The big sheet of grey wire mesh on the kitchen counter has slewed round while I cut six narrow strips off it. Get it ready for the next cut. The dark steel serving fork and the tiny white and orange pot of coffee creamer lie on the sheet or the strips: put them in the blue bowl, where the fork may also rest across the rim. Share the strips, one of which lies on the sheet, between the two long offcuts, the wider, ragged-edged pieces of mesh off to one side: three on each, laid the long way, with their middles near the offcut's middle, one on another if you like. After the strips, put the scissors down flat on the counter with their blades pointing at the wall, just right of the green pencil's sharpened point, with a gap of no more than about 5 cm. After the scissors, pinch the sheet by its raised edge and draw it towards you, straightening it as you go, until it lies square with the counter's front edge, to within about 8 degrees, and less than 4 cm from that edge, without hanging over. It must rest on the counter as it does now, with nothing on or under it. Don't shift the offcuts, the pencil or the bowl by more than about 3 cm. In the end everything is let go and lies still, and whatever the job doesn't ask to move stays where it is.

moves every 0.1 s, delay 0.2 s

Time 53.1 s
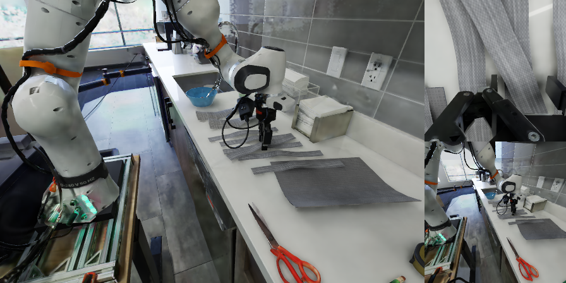C533 R543619411500600500504500600060e451484384

hold
R498499500
R498499500
R498499500
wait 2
R498499500500500501460
R498499500500500501460
R499499500500500500460
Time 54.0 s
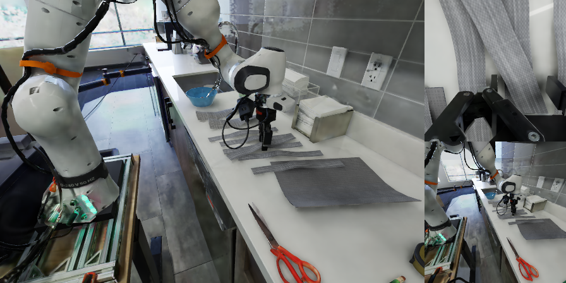C533 R543619411501600500504500600059e451484384

R499499499500500500460
R499499499500500500461
R499499499500500500467
R499499499500500500467
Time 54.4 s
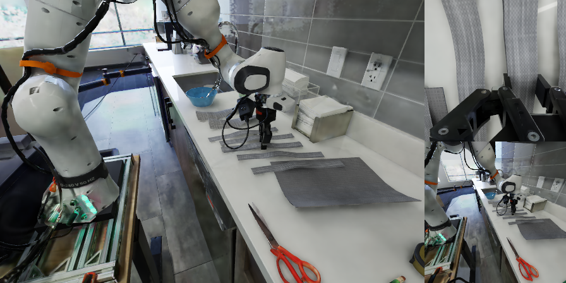C533 R543619411501600500504500600033e451484384

R499499499500500500467
hold
hold
hold
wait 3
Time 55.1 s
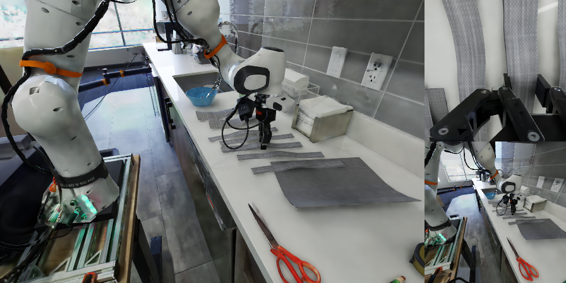C533 R543619411500600500504500600033e451484384

hold
R500488500
R500477500
R497464505
R493455509
R485456522499498501490
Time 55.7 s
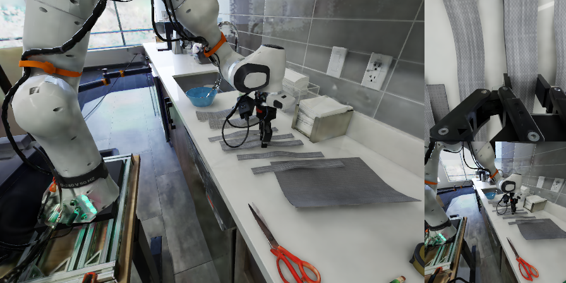C533 R543616412502600501504499600033e450482383

R478462534498497501490
R469471551497496500490
R463479563496496499490
R460486571496496499490
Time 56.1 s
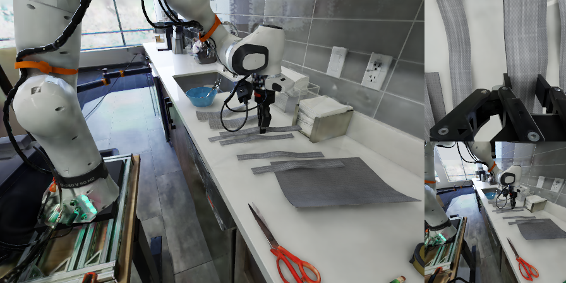C533 R541603419502600504501496600033e444478382

R459490573496496499490
R461495573496496498490
R463497572496496498490
R467499573496496497490
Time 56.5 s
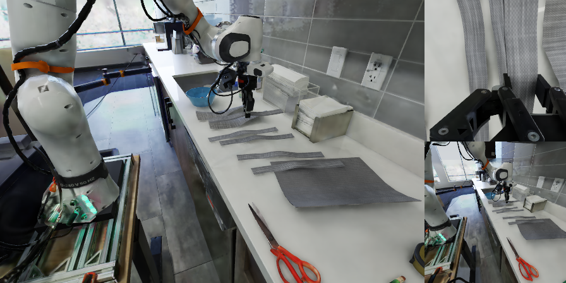C533 R528599442503600504494496600033e438475385

R470500575496497497490
R475503571496497497490
R479506567496498497490
R487514554495499497490
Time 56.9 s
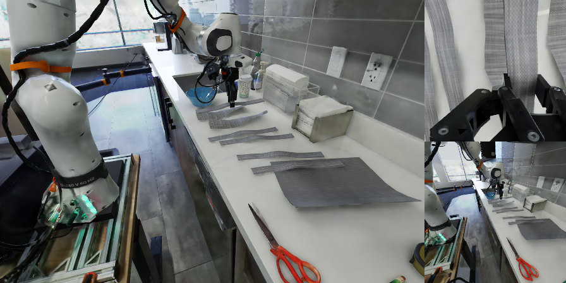C533 R515597465505600505486496599033e434476391

R492521545495499497490
R498527531495500498490
R503530522496502498490
R507529515496502498490
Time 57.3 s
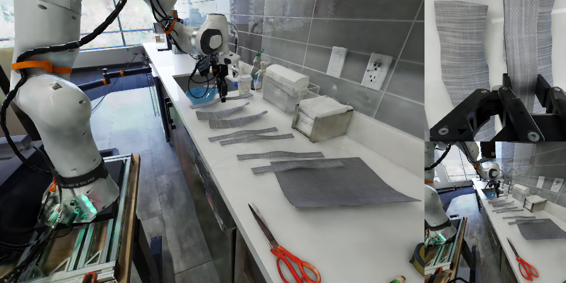C533 R507598481506600505482496598033e434479397

R509527512497503498490
R509523511498503497490
R509520510498503497490
R508517509498502497490
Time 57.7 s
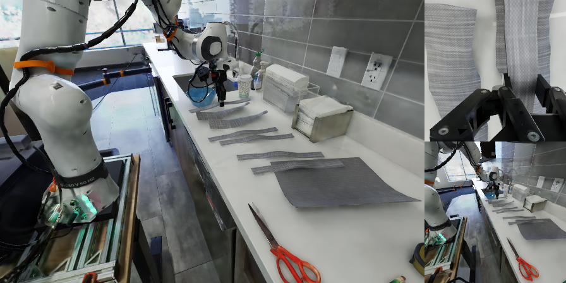C533 R505605483505600503481498598033e435483401

R508515509498502497490
R508513509498502497490
R508512509498502497490
R508510508498502497490
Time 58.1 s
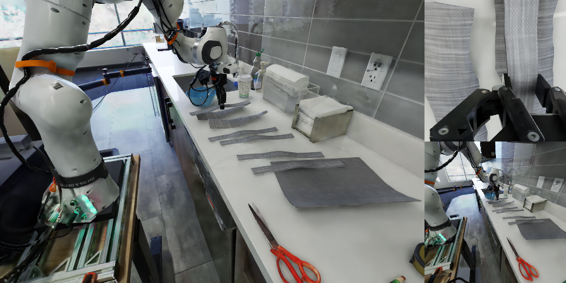C533 R506609483505600503481498598033e437484403

R507509508498502497490
R507508508498502497490
R507507508498502497490
R507507508498502497490
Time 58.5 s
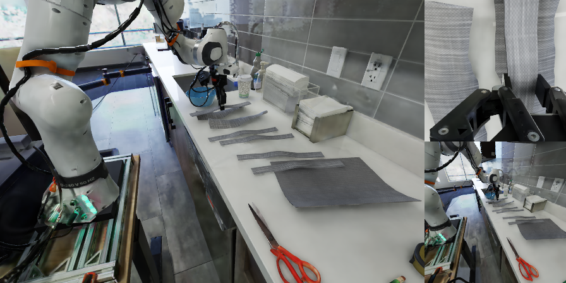C533 R506610484505600503481498598033e437485403

R507507508498502497490
R506507507499502498490
R505505505
R504503502
R503500500
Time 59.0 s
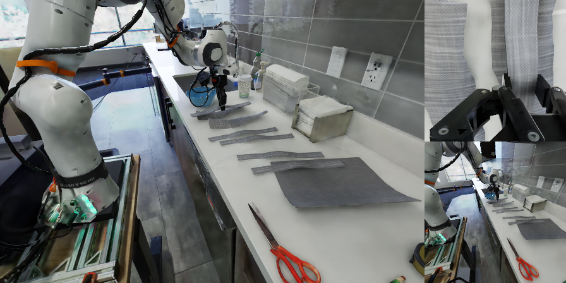C533 R507611485507600502482500598033e437486405

R502498499
R500498498
R499498498
R498499498
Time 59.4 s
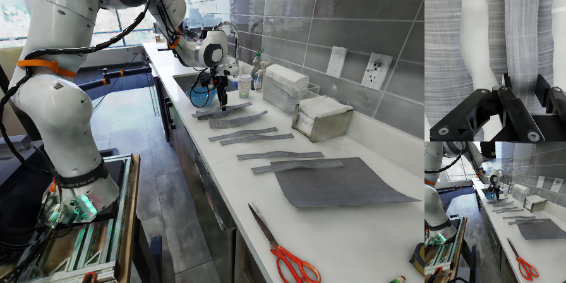C533 R508612486507600501483500599033e438487406

R498499499
R498499498
R498499498
R498499498
R498499498
R498499498500500500515
R498499498500500500515
R498499498500500500515
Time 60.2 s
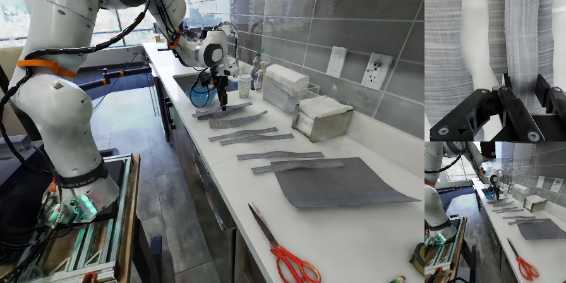C533 R508612486508600501483500599033e438487406

R498499498500500500509
R498487498
R497476498
R499465491
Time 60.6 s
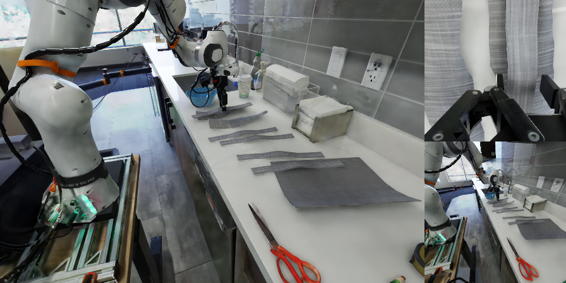C533 R508612486508600501483500599048e438487405

R500459483
R506465467498499502500
R511475454498498503500
R519488436498496505500
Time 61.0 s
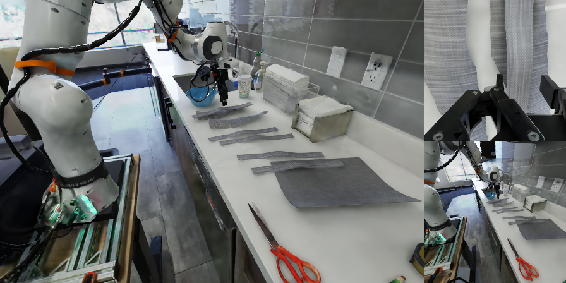C533 R509603485509600502484499599048e436483402

R525497423499495506500
R528504416499495506500
R527507415500495506500
R523510425501495506500
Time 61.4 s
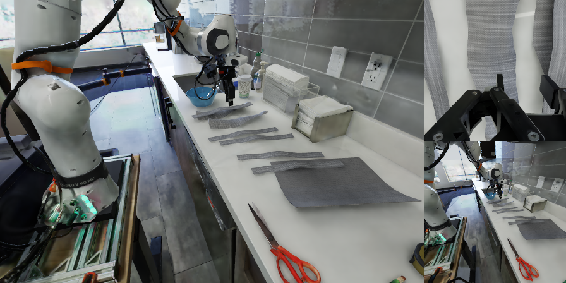C533 R516598467507600500483502598048e435478394

R520512435502495505500
R514512455503495504500
R510510470503496503500
R505506487503496502500
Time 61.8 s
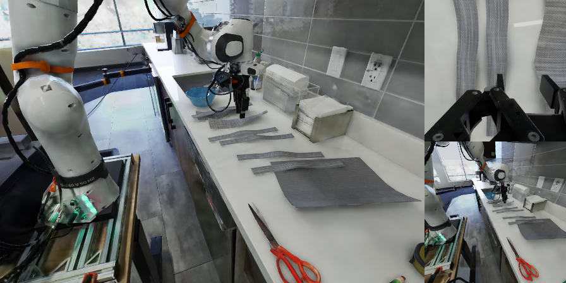C533 R525602441502600497480503598048e438476387

R502502499503497501500
R501500505503497501500
R501500506503498501500
R501500506503498501500
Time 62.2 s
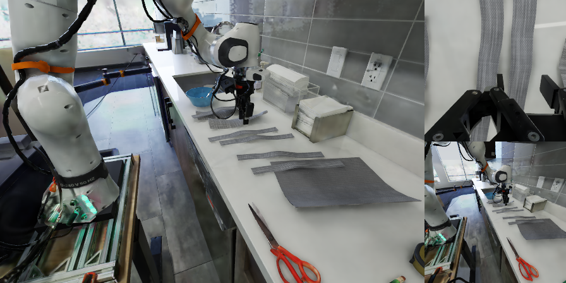C533 R527604435501600497479503598048e439476385

R501500506503498501500
R501500505503498500500
R502500503
R502500501
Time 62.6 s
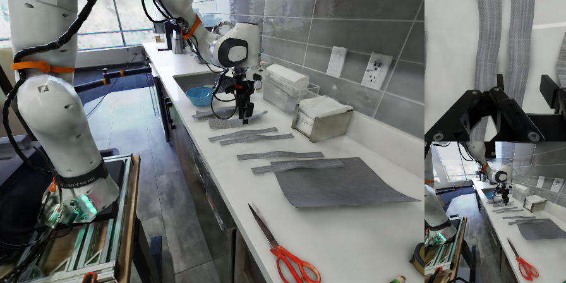C533 R526604436500600499478501597048e439476385

hold
hold
hold
hold
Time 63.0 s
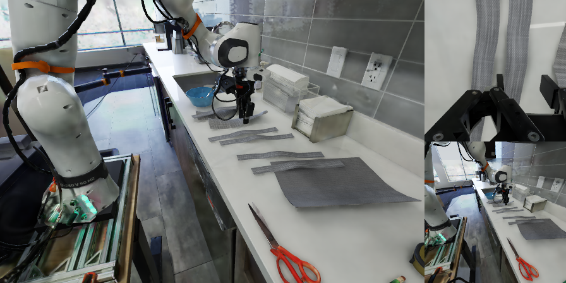C533 R527604436500600500477500597048e439476385

hold
R501511501
R502521502500501500500
R502529502
R503534502
